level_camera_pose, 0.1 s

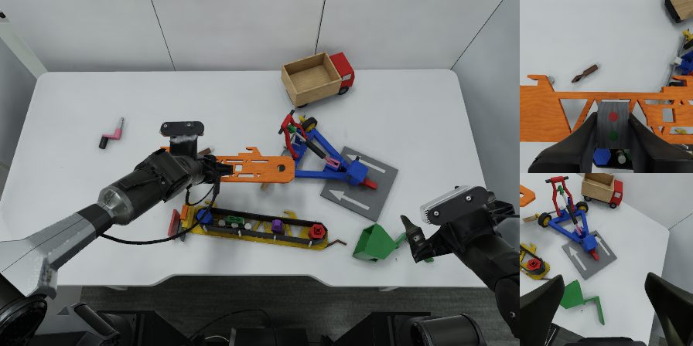R 277 587 191, -10 69 71, 87 -29 40, 90. L -128 695 318, 11 88 46, 99 -9 -6, 30. Camera 847, -2 92 40, 100 2 0
R569647298490569571587471540090 L468674330511588546599491494030

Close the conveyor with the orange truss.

L473674323513588546599490490000
